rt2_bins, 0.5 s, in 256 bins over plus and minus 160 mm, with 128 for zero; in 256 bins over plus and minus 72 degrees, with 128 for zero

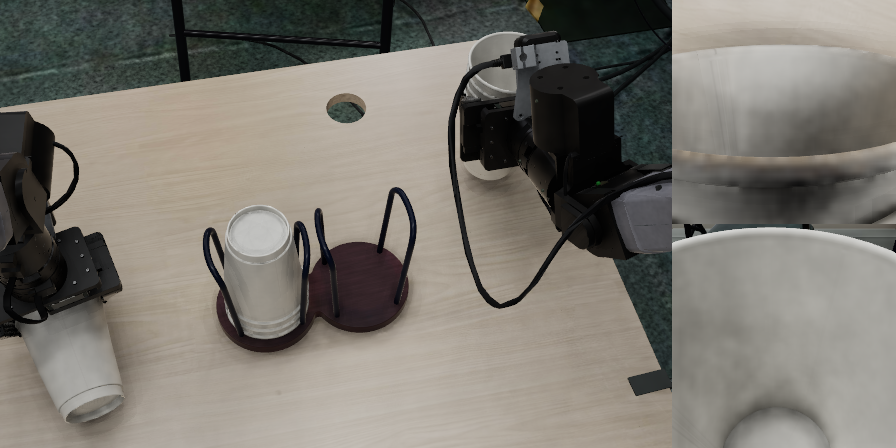R 483 -216 130, 92 0 -39, 0 -100 0, 87. L 363 278 54, 14 3 -99, 25 -97 0, 88. Camera -94 82 819, 55 -11 -83, -19 -98 0

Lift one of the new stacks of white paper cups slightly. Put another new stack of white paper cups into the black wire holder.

0 126 130 140 134 156 101 22 127 126 132 126 128 189 24
